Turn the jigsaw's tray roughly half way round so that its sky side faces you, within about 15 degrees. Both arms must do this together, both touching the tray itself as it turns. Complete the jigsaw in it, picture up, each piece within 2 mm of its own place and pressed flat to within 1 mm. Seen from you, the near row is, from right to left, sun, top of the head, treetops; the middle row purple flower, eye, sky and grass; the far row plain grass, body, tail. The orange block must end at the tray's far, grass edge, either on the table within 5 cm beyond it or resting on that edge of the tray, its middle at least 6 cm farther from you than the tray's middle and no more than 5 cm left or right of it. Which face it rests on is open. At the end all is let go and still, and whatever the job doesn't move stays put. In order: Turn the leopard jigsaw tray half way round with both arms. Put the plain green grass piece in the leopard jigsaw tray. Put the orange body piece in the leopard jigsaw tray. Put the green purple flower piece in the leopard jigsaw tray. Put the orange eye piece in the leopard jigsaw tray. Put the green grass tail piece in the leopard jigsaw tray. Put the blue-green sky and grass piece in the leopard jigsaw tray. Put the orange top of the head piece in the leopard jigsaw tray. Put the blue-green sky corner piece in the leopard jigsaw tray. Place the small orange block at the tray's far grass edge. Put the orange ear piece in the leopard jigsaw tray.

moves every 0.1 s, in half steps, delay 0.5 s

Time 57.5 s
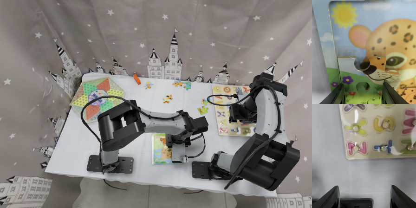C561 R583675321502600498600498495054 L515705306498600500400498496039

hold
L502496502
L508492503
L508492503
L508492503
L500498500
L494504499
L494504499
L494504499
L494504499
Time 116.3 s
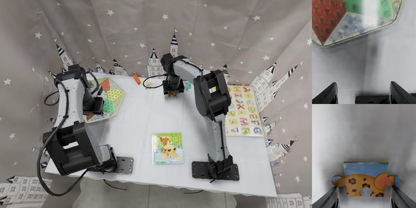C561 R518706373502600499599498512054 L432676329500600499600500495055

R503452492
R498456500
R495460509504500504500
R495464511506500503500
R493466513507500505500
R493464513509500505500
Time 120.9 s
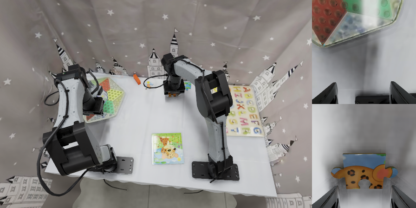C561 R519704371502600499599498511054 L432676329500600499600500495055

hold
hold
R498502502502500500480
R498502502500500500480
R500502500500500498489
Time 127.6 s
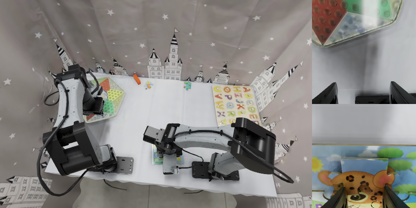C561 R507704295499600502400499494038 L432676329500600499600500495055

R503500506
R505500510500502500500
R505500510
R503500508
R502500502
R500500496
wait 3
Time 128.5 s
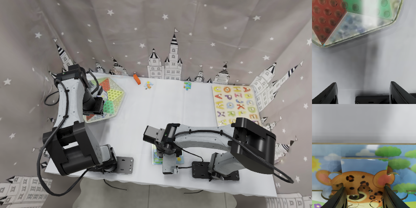C561 R507704296499600502400499495038 L432676329500600499600500495055

hold
R500500500500500500517
R500500500500500500517
R500500500500500500510
hold
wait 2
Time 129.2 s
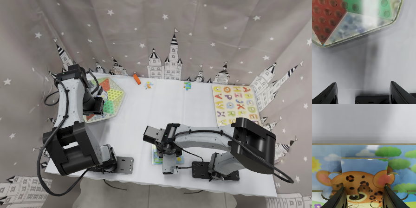C561 R507704296499600502400499495044 L432676329500600499600500495055

R500484502500504500500
R502470504498508500500
R506448520492538501500
R509432535486570501500
R525440576478604504500
R542456602470622505500
R555478629467630511500
R552490642466630517500
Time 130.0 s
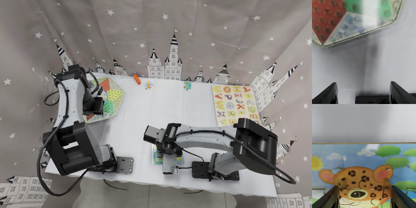C561 R507701296498600501400498499054 L432676329500600499600500495055

R547496648470628525500
R539496655477628532500
R534494663488628537500
R531494674494630541500
R532494684502634542500
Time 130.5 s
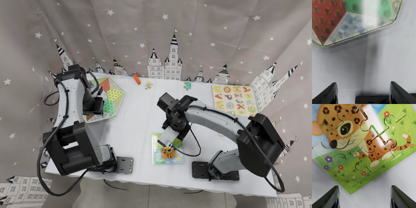C561 R517693321488599494430496572054 L432676329500600499600500495055

R533492692508636541500
R536490699518638538500
R541488709524642536500
R536492679527640530500
R535496649528640521500
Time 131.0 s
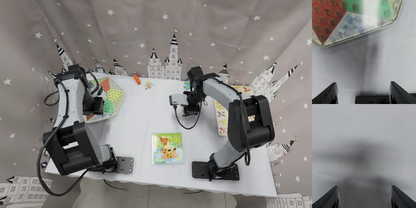C561 R530694351468595505510498600054 L432676329500600499600500495055

R530502602525630512500
R521512566521620508500
R519514546518602504500
R524512542516592502500
R530510537516576500500
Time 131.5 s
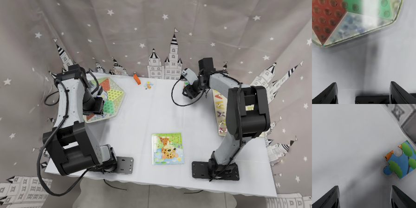C561 R538695379472587540581499559054 L432676329500600499600500495055

R527508532514564499500
R523502528514548499500
R519498528514538499500
R515494529512526499500
R513494529512518497500
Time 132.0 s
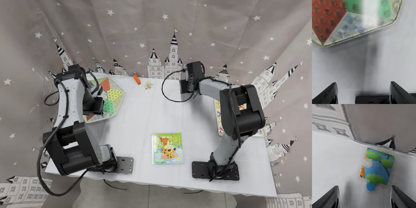C561 R538699383498585553600498506054 L432676329500600499600500495055

R509494527512512497500
R505492528510508497500
R505492528510506497500
R505492528510506497500
R503492526510504497500
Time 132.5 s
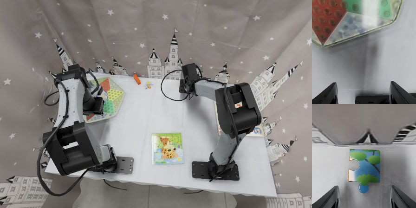C561 R541701382509584554599498486054 L432676329500600499600500495055

R502490520508502499500
R501492512
R501496506
hold
hold
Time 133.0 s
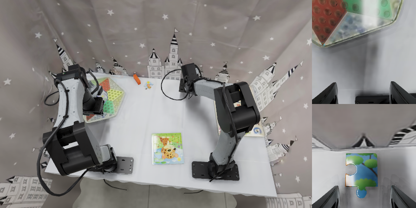C561 R541701384512583555598497483054 L432676329500600499600500495055

hold
hold
R500508498502500502500
R498516498504500504500
R496526498507498505500
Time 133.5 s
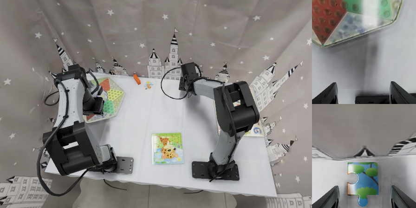C561 R541700386512581558598498482054 L432676329500600499600500495055

R497536492505498506500
R499536490503498506500
R497526494505498508500
R496518496505498506500
R495518494
R495518492
R497520488
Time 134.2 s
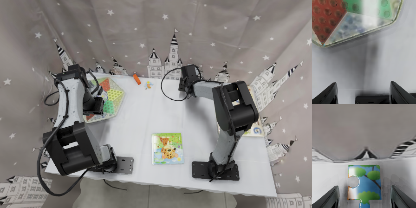C561 R541703387511579561598500482054 L432676329500600499600500495055

R499518488
R501518486
R501516486494498503500
R500516484494498503500
R499514486
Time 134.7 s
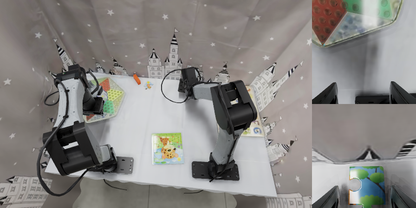C561 R540704388510577564598502483054 L432676329500600499600500495055

R499510490
R500504496
hold
hold
hold
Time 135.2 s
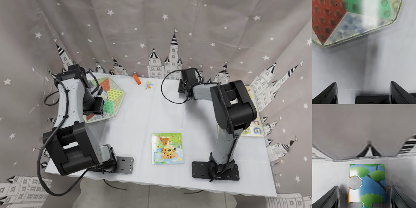C561 R540705386509578562599502483054 L432676329500600499600500495055

hold
hold
R502502498498502500482
R502502498498502500482
R502502498498500500490
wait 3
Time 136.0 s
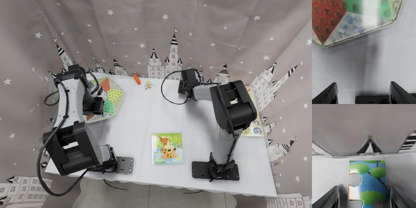C561 R540705386508578563599503484046 L432676329500600499600500495055

hold
R499496486497500492500
R498490476497500486500
R497490446497500486500
R496490418497500488500
R495492412499502492500
R497490428
R500490454504506498500
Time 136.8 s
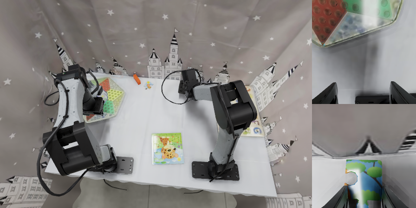C561 R540705386509578562598503483037 L432676329500600499600500495055

R501490466504504498500
R502490482504504498500
R503490488504504498500
R501490494504504498518
R502490496504502498518
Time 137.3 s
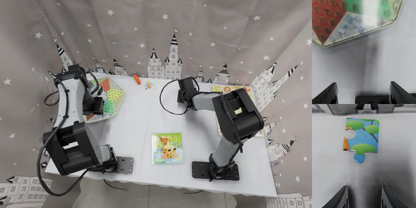C561 R538706371511579560599498485036 L432676329500600499600500495055

R500490496504502500510
R498490498
R500490498
R500490502
R500484504496502500500
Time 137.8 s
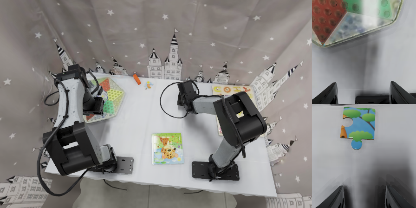C561 R539706369512579560599498483054 L432676329500600499600500495055

R501478508488502501500
R501474510464502505500
R499470514445502511500
R501478510433502515500
R505506487421500514500
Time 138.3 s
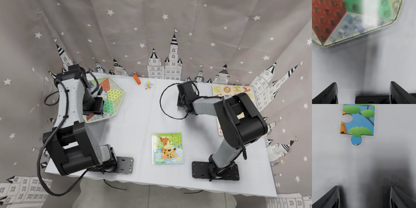C561 R539705367512580559599497483054 L432676329500600499600500495055

R506526461419498512500
R505528453425496511500
R504518457439496510500
R501512466449496509500
R499512474461498508500
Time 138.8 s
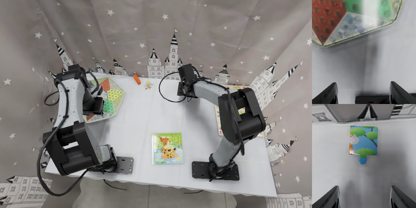C561 R538697375509591539598499482054 L432676329500600499600500495055

R500514480471498507500
R502512482478498506500
R503510490484498506500
R502508498490498505500
R500508504494500505500
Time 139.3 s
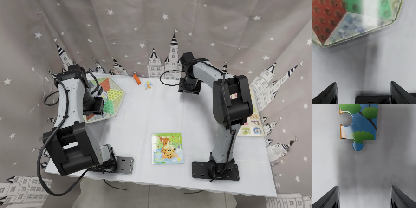C561 R538699371504600507598497483054 L432676329500600499600500495055

R500508504494500505500
R500508504
R500504502
hold
hold
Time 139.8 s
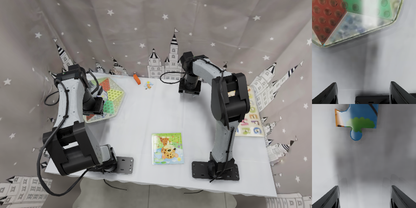C561 R538699368503600499599497483054 L432676329500600499600500495055

hold
hold
hold
R501500512512500497500
R502498524524502496500
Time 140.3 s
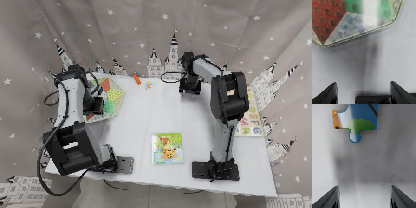C561 R538700369502600498599498484054 L432676329500600499600500495055

R503496548549504491500
R505488568573506487500
R502470586585508486500
R496458603591508487500
R496456601581508488500
R498458587571508491500
R498458566558508492500
R497458551548508495500
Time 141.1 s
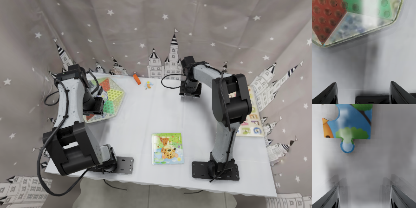C561 R540704371507598516598496483054 L432676329500600499600500495055

R496458539538508498500
R495458531530506501500
R496460522524506502500
R496462518520504502500
R497466512518504500500
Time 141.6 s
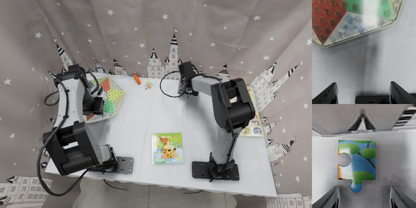C561 R540705382514588545598495480054 L432676329500600499600500495055

R497468510516504500500
R497472510514504501500
R497482508510502501500
R498494504
hold
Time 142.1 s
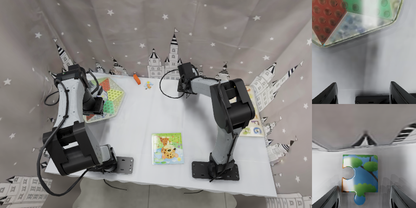C561 R540703384515585551598496478054 L432676329500600499600500495055

hold
hold
hold
hold
hold
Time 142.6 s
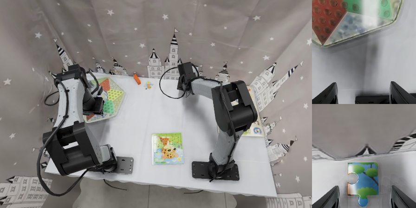C561 R540699386516581557597498477054 L432676329500600499600500495055

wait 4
R498510500
R498518500
R496526500
R496534500
R498536500
R500536500
R502530500
R500526500
R502526500
R502526500
R502524498
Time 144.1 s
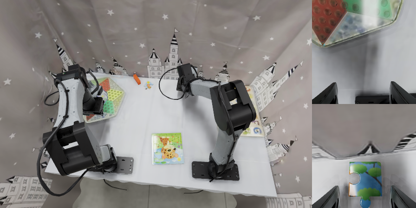C561 R539702386515581557597498477054 L432676329500600499600500495055

R502522498
R502520498
R502520498
R502522498
R502518498
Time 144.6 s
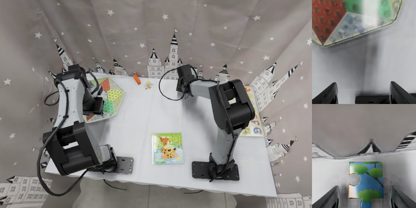C561 R539703386515580558597498477054 L432676329500600499600500495055

R502510498
hold
hold
R500502500
R500504500
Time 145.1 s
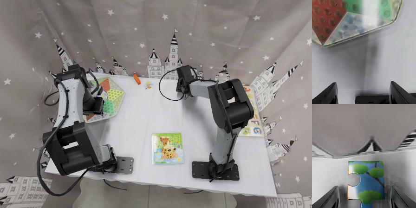C561 R539705386515581556597497477054 L432676329500600499600500495055

R502504500
hold
R502504498
R502504498
R502504498
R502504498
R502504498
R502504498
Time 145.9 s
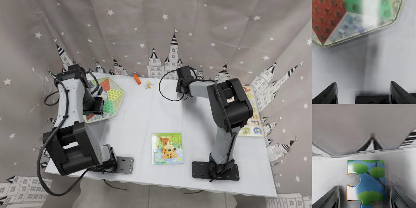C561 R539706386515581557597498477054 L432676329500600499600500495055

R502504498
R502504498
R502504498
R502504498
R502502498
R500502496
R500502496
R500504496
R502502498
R502502498
hold
R500502498
hold
R500502498
R502502498
hold
hold
R500502498498502500482
R500502496498500500482
R500502498498500500490
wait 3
R499496488
R498490478
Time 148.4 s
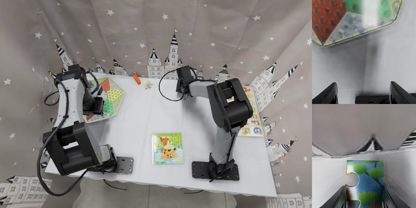C561 R539706386515581557597498477039 L432676329500600499600500495055

R495490448
R492490420
R489490411
R488492423
R493492444
R494494458
R495492474
R496492482
R497492488504500500516
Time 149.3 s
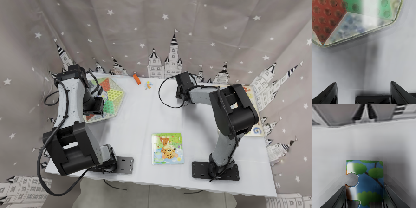C561 R538706374515582556597497477039 L432676329500600499600500495055

R497492488502500500516
R495492490502498502510
R491494491
R491494491
R491494493
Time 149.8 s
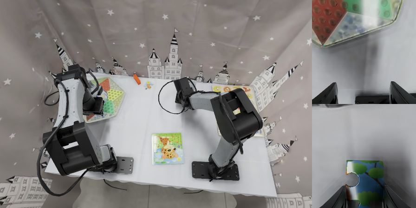C561 R538705370517581556597497476045 L432676329500600499600500495055

R494486499490498505500
R496476502479500508500
R497470508455500512500
R501468512437502518500
R506474516433502519500
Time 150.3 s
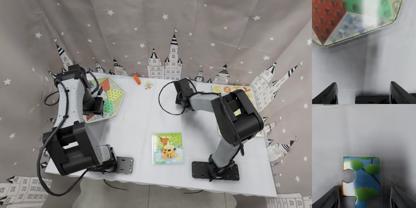C561 R538705368517581556597497476054 L432676329500600499600500495055

R508490495429500517500
R508502475435498512500
R505502473445498511500
R504500482461498508500
R505498491473498507500
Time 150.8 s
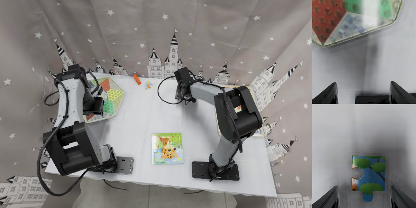C561 R536700372510594534597499476054 L432676329500600499600500495055

R506498499484500506500
R507498507494500503500
R506496516
R504494522
R505494526
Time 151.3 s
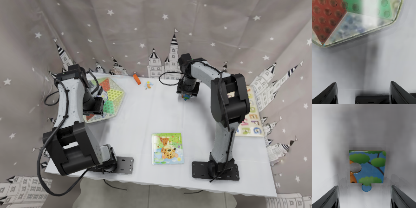C561 R536701368503600500597497478054 L432676329500600499600500495055

R505496528506500501500
R505496526506500501500
R506498516
R503500508
R499500506
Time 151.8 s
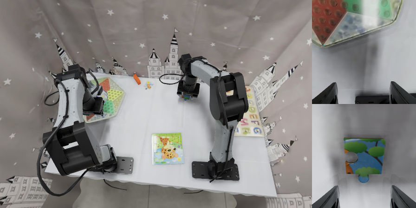C561 R536701366502600495598497478054 L432676329500600499600500495055

R499500506
R498500504
hold
hold
hold
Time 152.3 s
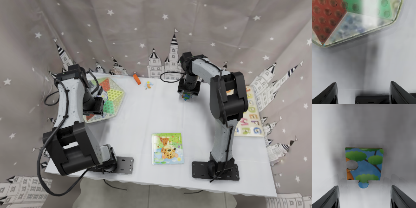C561 R537700368502600497598498478054 L432676329500600499600500495055

hold
hold
R500508502500504500500
R500516502
R502522502500508500500
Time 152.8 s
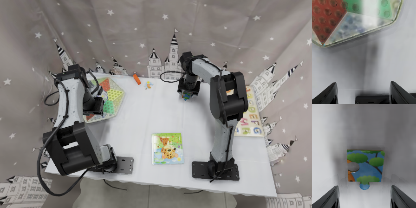C561 R537701369501600498598498478054 L432676329500600499600500495055

R502524502500508500500
R504524498498508500500
R505524491498506498500
R505522489496506498500
R505520487496504498500
R505518489
R505516487
R505514487
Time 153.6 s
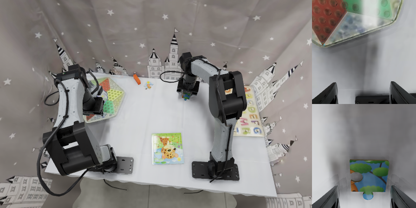C561 R536703371501600499597499476054 L432676329500600499600500495055

R507512485496504498500
R507512485496504498500
R507512485496504498500
R505508489
R504502496
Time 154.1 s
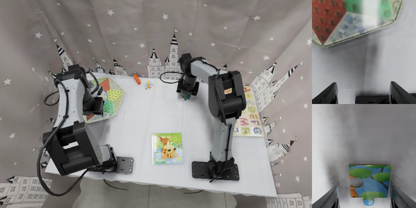C561 R536705371501600500597499476054 L432676329500600499600500495055

hold
hold
R502500498498502500480
R502500498498502500480
R502502498498500500489
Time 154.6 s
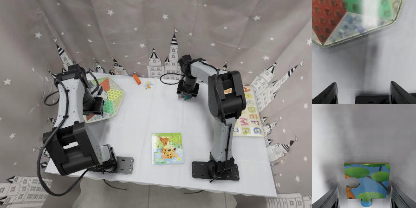C561 R537706369501600498597498475054 L432676329500600499600500495055

hold
hold
hold
R500486496500496500506
R499470494500492500500
R492444481500460500500
